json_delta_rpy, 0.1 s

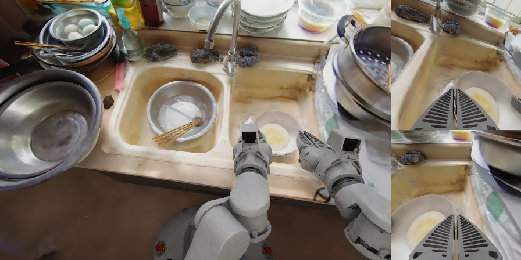R 524 -261 125, 77 -11 -63, -13 -99 1, 6. L 542 -106 111, 76 -26 -60, -7 -95 31, 5. Camera 277 75 680, 42 2 -91, 2 -100 -1

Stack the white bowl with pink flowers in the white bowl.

{"right": {"grip": 0.14}, "left": {"position": {"x": -0.5, "y": -0.6, "z": -0.2}, "rotation": {"roll": 0.0, "pitch": 0.1, "yaw": -0.2}, "grip": 0.14}}
